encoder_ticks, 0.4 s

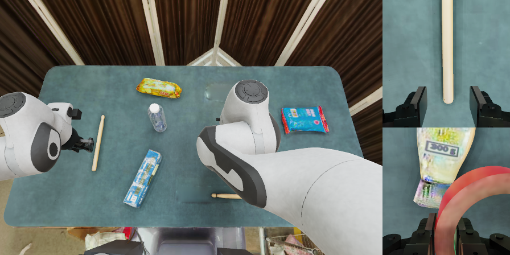R joints -17 4 29 -141 -3 145 60, 467 -145 132, 0 1 -100, -100 1 0, 15. L joints 16 -5 -2 -153 0 148 -34, 402 353 124, 0 -1 -100, 6 -100 1, 38. Camera 220 -35 847, 37 2 -93, 7 -100 1
1857,2093,2379,439,2018,3701,2733,15,2233,1997,2025,307,2042,3736,1661,38

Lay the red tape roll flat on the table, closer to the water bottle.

1937,2195,2387,517,1920,3700,2864,0,2233,1997,2025,307,2042,3736,1661,38
